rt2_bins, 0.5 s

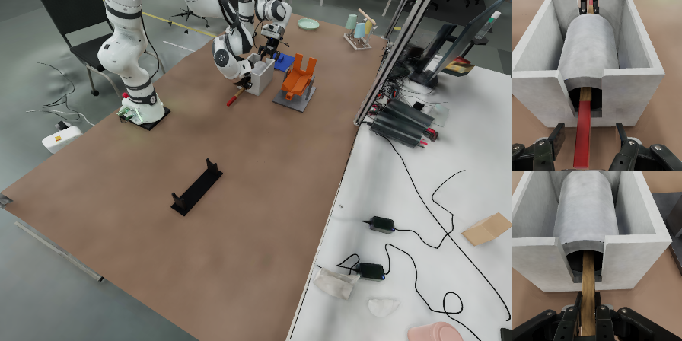R 332 -110 54, 2 64 -77, 100 -3 0, 17. L 331 148 64, -2 -73 -68, -100 3 -1, 65. Camera 854 -1140 861, -21 54 -82, 89 45 7

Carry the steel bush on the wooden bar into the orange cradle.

0 128 128 128 128 128 128 254 128 128 128 128 128 129 66
